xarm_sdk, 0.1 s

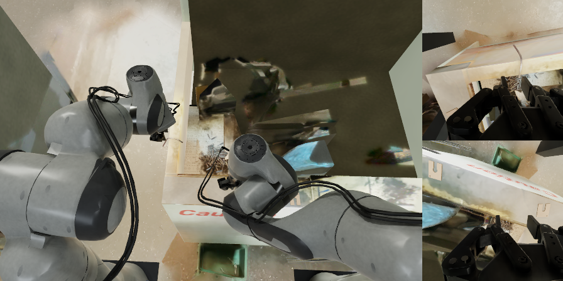R 307 -31 390, 10 -1 -100, -33 94 -4, 47. L 494 237 349, 0 -3 -100, 99 -16 1, 29. Camera -6 34 1321, 44 3 -90, 5 -100 -1
right.set_servo_cartesian([306.7, -31.1, 390.5, -177.8, 5.2, -160.4])
right.set_gripper_position(459)
left.set_servo_cartesian([493.6, 236.5, 349.2, 179.5, 1.5, 80.5])
left.set_gripper_position(285)

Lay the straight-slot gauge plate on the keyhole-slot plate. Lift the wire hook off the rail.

right.set_servo_cartesian([310.4, 44.7, 330.7, -179.5, 0.9, -159.0])
right.set_gripper_position(462)
left.set_servo_cartesian([518.1, 221.3, 306.5, 180.0, 0.1, 76.8])
left.set_gripper_position(291)
